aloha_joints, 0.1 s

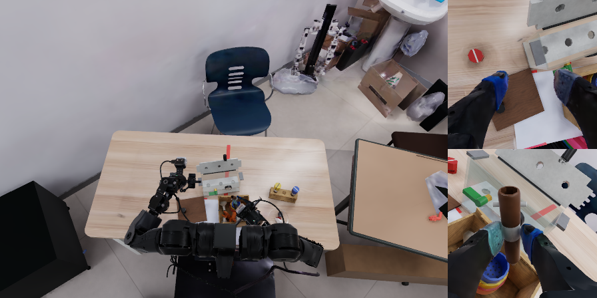R joints 2 41 -61 87 8 -21 19, 252 -28 143, 75 63 -20, 65 -65 41, 16. L joints -9 -47 14 111 -57 20 66, 314 184 205, 51 -22 -83, -10 -98 20, 44. Camera -176 15 1324, 50 2 -86, 4 -100 1
[-0.163, -0.814, 0.237, 1.930, -0.990, 0.352, 1.147, 0.47, 0.037, 0.710, -1.061, 1.516, 0.135, -0.375, 0.338, 0.18]

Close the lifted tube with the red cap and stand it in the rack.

[-0.274, -0.808, 0.296, 1.775, -0.976, 0.354, 1.212, 0.49, 0.037, 0.710, -1.061, 1.516, 0.135, -0.375, 0.338, 0.03]
